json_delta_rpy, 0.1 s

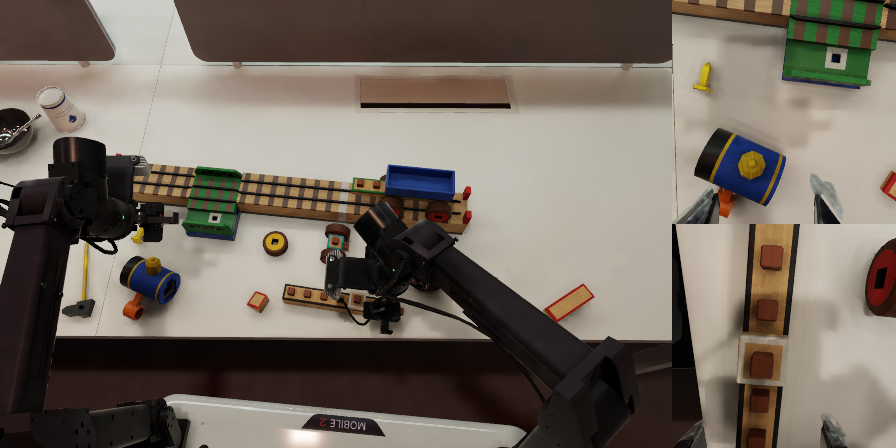R 263 -37 98, 2 23 -97, 100 2 3, 51. L 311 355 202, 34 3 -94, 8 -100 0, 47. Camera 15 5 878, 43 4 -90, 8 -100 0

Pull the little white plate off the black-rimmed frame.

{"right": {"position": {"x": -1.4, "y": 2.2, "z": -0.2}, "rotation": {"roll": 0.3, "pitch": 0.6, "yaw": -1.8}, "grip": 0.59}, "left": {"grip": 0.54}}
